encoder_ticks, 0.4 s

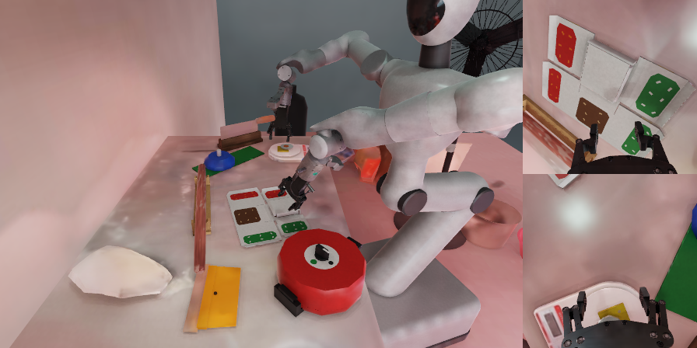R joints 40 102 -56 -110 48 34 50, 331 -385 119, 22 30 -93, 79 -62 -1, 70. L joints -108 28 128 -95 -8 -9 -31, 457 26 99, 21 -42 -88, -31 83 -47, 49. Camera 762 745 646, -25 -82 -51, -95 30 -1
2506,3210,1409,795,2591,2432,2612,70,816,2363,3506,966,1959,1941,1692,49

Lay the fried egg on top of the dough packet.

2465,3301,1374,803,2609,2327,2614,70,826,2395,3501,969,2062,1861,1697,48
